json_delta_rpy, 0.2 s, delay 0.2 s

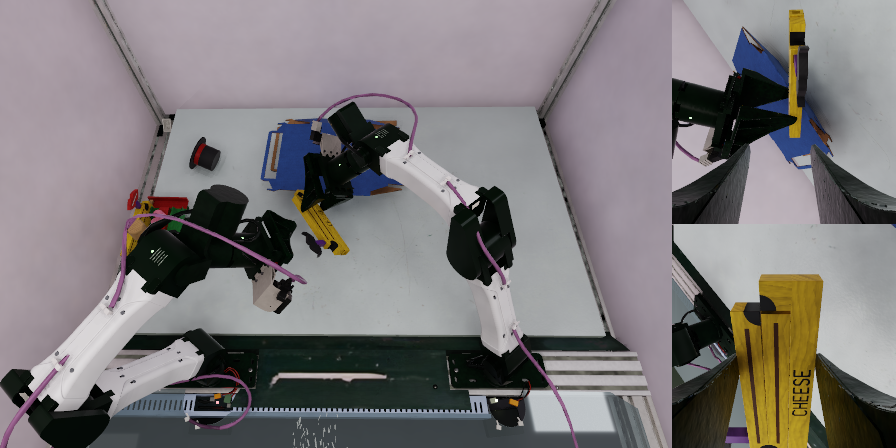R 327 84 163, -1 72 -70, 39 -64 -67, 55. L 197 124 261, 31 -67 -68, -33 59 -74, 45. Camera -163 11 941, 49 3 -87, 0 -100 -3

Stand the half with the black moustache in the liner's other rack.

{"right": {"grip": 0.17}, "left": {"position": {"x": -0.4, "y": -0.2, "z": -0.2}, "rotation": {"roll": -0.2, "pitch": 0.1, "yaw": -0.2}, "grip": 0.56}}
